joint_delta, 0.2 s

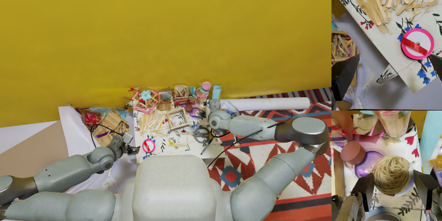R joints 26 38 -94 108 120 -6 42, 516 -214 92, 53 5 -85, 9 -100 0, 50. L joints -8 -6 82 -134 -81 26 -27, 332 195 123, 46 -29 -84, -53 -85 0, 88. Camera 9 9 1287, 40 1 -92, -2 -100 -2

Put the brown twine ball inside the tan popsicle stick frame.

R500500500500500500500459 L494515496497504507513501
